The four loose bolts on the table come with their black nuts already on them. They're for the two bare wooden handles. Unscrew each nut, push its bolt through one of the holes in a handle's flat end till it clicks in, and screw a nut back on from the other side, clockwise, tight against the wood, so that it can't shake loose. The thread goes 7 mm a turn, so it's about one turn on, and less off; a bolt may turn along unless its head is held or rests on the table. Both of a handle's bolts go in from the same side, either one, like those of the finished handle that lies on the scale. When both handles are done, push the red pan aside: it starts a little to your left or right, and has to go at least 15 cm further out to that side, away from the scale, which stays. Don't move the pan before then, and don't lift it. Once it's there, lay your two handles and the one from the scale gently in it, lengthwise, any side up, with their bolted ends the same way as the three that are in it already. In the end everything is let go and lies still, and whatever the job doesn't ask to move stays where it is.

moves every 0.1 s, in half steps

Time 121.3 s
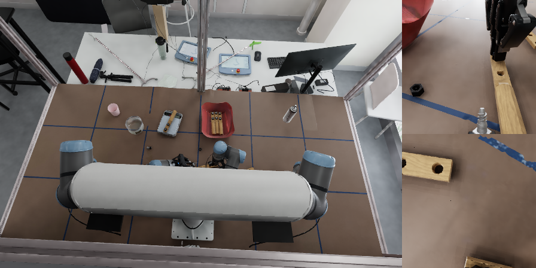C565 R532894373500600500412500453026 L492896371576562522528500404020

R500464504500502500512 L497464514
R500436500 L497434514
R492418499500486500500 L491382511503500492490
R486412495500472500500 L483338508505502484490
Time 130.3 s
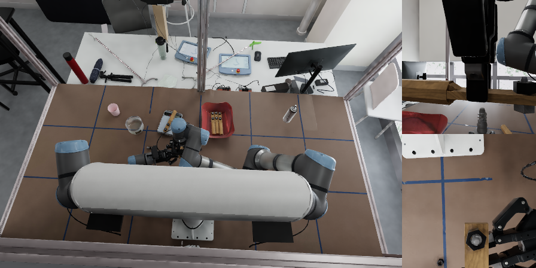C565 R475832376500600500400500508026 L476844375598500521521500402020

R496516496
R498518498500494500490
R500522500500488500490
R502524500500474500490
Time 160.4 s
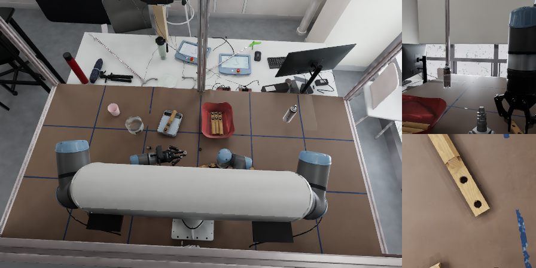C565 R538881355501600500488500401041 L479846375597511521522500402020

R562506436500390502500 L468472507507502469490
R548516449500416502500 L480486506504500482490
R529516467500446500500 L488492505503500492490
R514514479500468500500 L494496505
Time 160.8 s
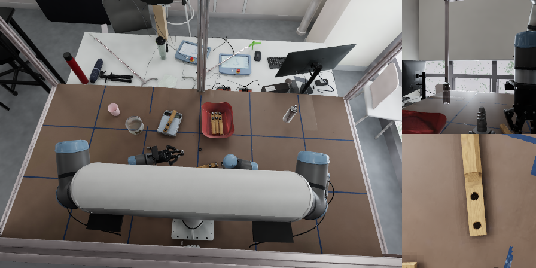C565 R545883349500600500526500403041 L476844375598501521521500402020

R505508488500482500500 L496498504
R501504492500490500500 L498498504
R497502494
R498500496
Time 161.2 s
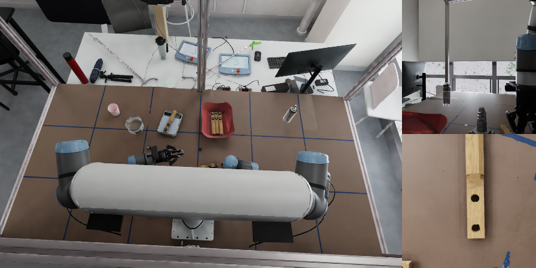C565 R545884348501600500531500405041 L476844375598500521521500402020

R498500496
hold
hold
hold
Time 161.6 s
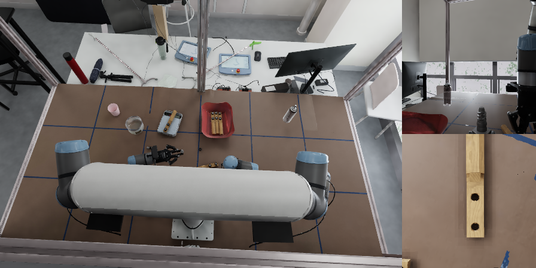C565 R545884347500600500532500405041 L476844375598500521521501402020

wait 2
R514500505
R529500509
R554504519
R575508527
R569528526
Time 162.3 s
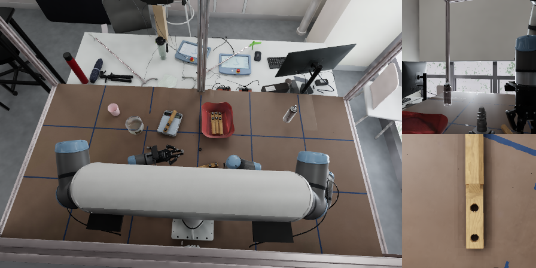C565 R550884349500600500532500405041 L476844375598500521521501402020

R556546521
R535562513
R523576508
R512568505
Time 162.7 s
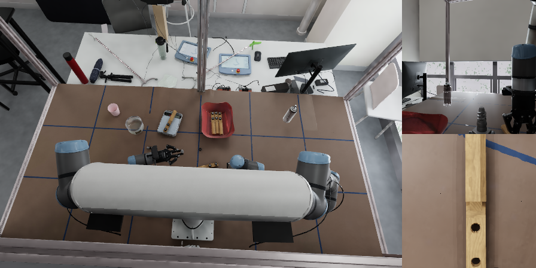C565 R555890351500600500532500405041 L476844375598500521521501402020

R508560503
R504542502
R502526500
R502514500500498500460
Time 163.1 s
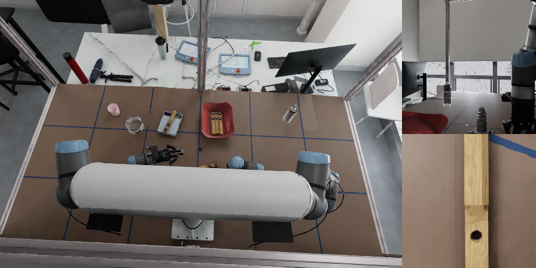C565 R556896351500600500532500405041 L476844375598500521521500402020

R500508500500498500460
R500504500500500500460
hold
R500494500500500500469
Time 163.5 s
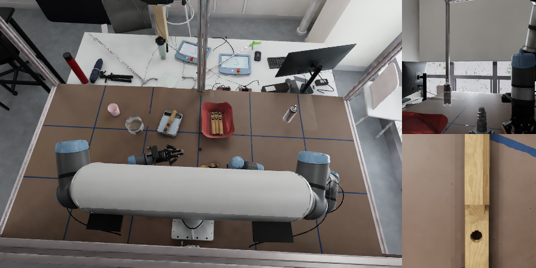C565 R556897351500600500532500405026 L476844375598500521521500402020

R500486500500500500475
R502448500500500500475
R500410500500500500475
R498358502500494500490
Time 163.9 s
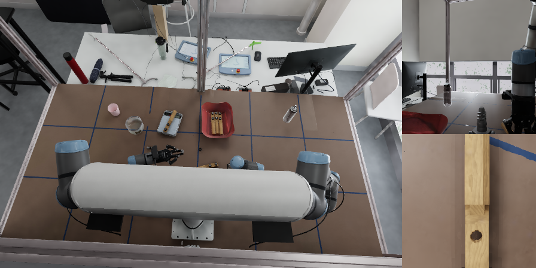C565 R556892351500600500532500405026 L476844375598500521521500402020

R494316503500490500490
R465286507500466500490
R437266512500444500490
R387258520500410500490
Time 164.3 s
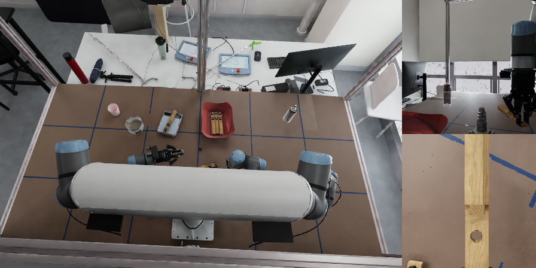C565 R552868352500600500544500410026 L476844375598500521521500402020

R346252526500382500490
R310268531500364500490
R288284535498352500490
R274328537498362500490
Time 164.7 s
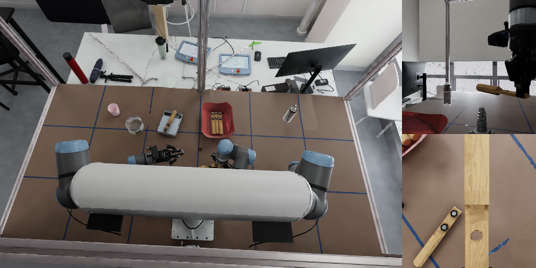C565 R530841355500600500584500445026 L476844375598500521521500402020

R269368539500376500490
R267412539500408500490
R267446539500436500490
R292474533500460500490
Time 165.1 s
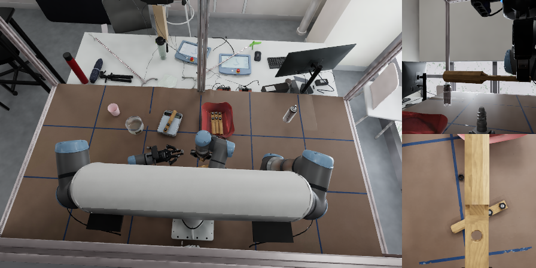C565 R502829360500600500599500485026 L476844375598500521521500402020

R318492529500478500490
R367506520500488500490
R409518514
R447518509
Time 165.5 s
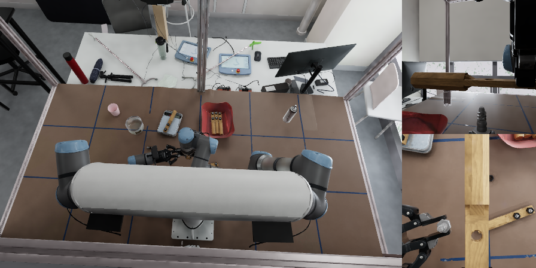C565 R484829363501600500600499492026 L476844375598500521521500402020

R470516505
R484510501
R492504501
R496502500
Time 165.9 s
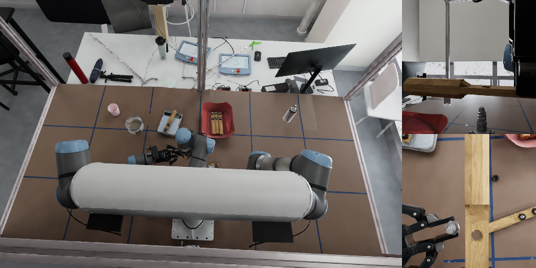C565 R482831364501600500600499492026 L476844375598500521521500402020

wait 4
R495498507
R491498515
R479500536
R471500555
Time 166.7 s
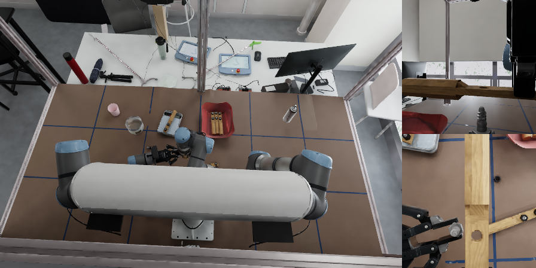C565 R480831365501600500600499492026 L476844375598500521521500402020

R466500565
R464500568
R471500557
R478502546
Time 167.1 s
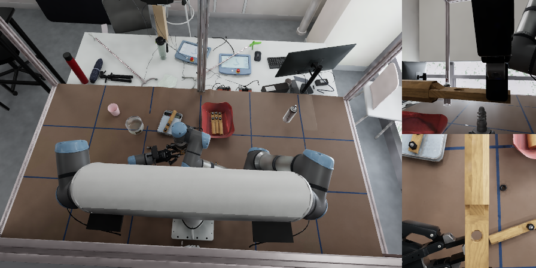C565 R476831372501600500600499492026 L476844375598500521521500402020

R487504531
R492508519
R497512512
R499514506
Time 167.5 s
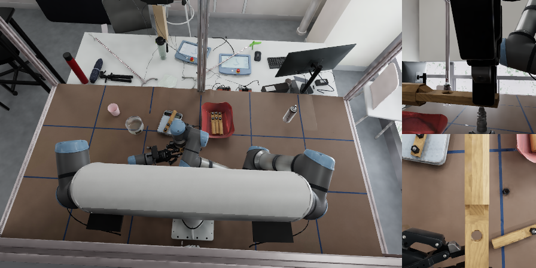C565 R474832375500600500600500492026 L476844375598500521521500402020

R501516506500494500490
R502518504500488500490
R504520504500474500490
R504522502500464500490
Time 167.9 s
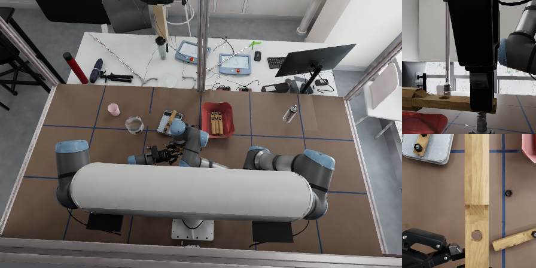C565 R474834376500600500600500497026 L476844375598500521521500402020

R504522502500456500490
R504522500500450500490
R504518500500454500490
R504516500500458498490
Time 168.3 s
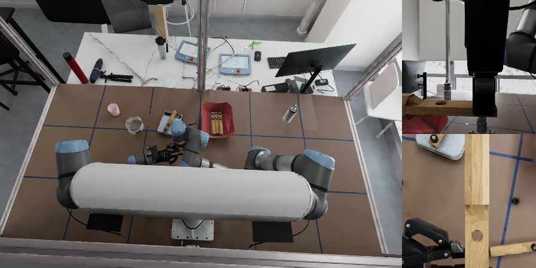C565 R474835376500600500599500516026 L476844375598501521521500402020

R504512500500472498490 L502496500
R504508500500482498490
R504506500500490500490
R504504500
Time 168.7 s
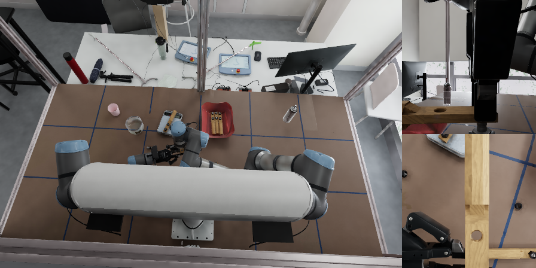C565 R474836376500600500597500526026 L476844375598500521521500402020

R504504500
hold
hold
hold
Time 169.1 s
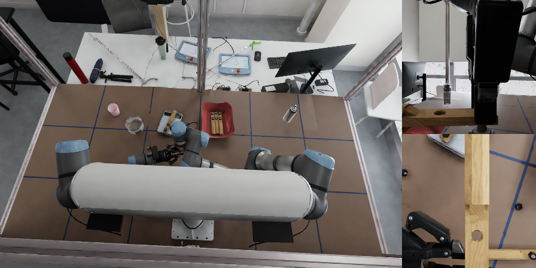C565 R475837376500600500596500527026 L476844375598500521521500402020

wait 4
R500504500
R500506500
R500514500
R500522500
R500526498
R500526498
R500522498
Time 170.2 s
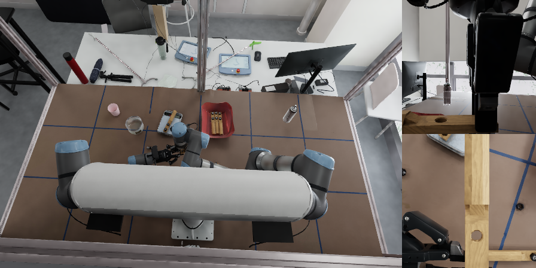C565 R475839376500600500596500527026 L476844375598500521521500402020

R500518498
R500512498
R502510498
R502508498 L500496500500500498514
